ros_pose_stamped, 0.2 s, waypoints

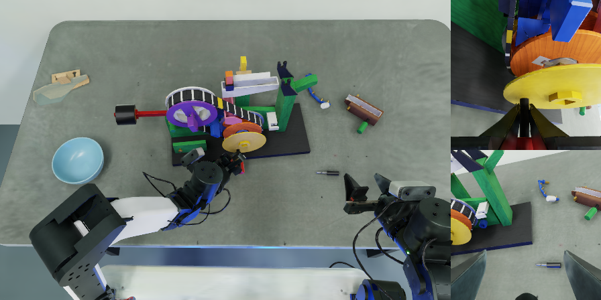R 241 -267 202, 86 24 -45, 12 -95 -28, 69. L 350 -7 69, 77 -48 -43, 7 -59 80, 9. Camera -2 7 851, 43 2 -90, 2 -100 -1
right_pose: {position: {x: 0.2410, y: -0.2672, z: 0.2018}, orientation: {x: -0.850, y: 0.020, z: -0.504, w: 0.153}}
right_gripper: {position: 0.0694}
left_pose: {position: {x: 0.3501, y: -0.0073, z: 0.0694}, orientation: {x: 0.816, y: 0.220, z: 0.363, w: 0.393}}
left_gripper: {position: 0.0086}

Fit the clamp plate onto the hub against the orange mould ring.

right_pose: {position: {x: 0.2412, y: -0.2672, z: 0.2018}, orientation: {x: -0.850, y: 0.020, z: -0.504, w: 0.153}}
right_gripper: {position: 0.0697}
left_pose: {position: {x: 0.3527, y: -0.0064, z: 0.0688}, orientation: {x: 0.815, y: 0.222, z: 0.363, w: 0.393}}
left_gripper: {position: 0.0000}
